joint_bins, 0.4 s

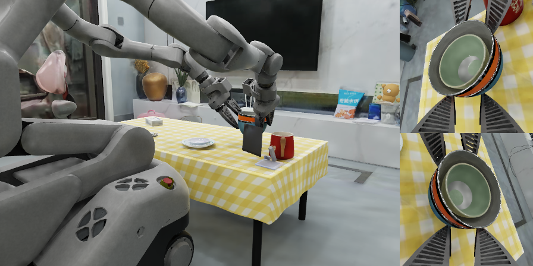R joints -30 -50 -26 -91 -13 -19 47, 662 -277 93, 58 29 -76, 81 -26 52, 43. L joints -7 9 75 -61 3 26 -34, 684 -145 91, 45 -47 -76, -85 3 -52, 44. Camera -444 -872 338, 75 63 -22, 65 -76 0

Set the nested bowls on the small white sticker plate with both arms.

124 139 118 88 115 84 127 97 138 181 122 64 126 139 122 96
